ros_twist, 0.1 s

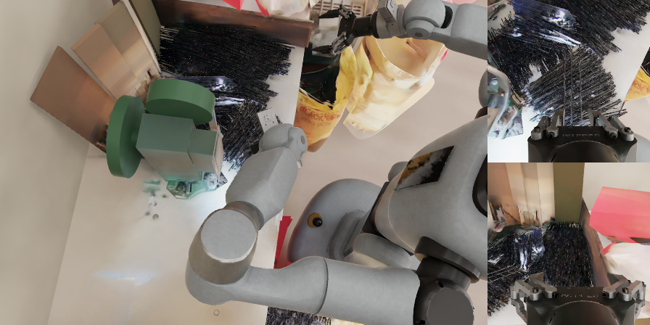R 431 -349 217, 80 21 -56, 27 -96 1, 102. L 417 -19 119, 26 -22 -94, -64 -77 0, 39. Camera 287 314 1270, 12 -22 -97, -87 -49 0

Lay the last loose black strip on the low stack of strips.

finished: true
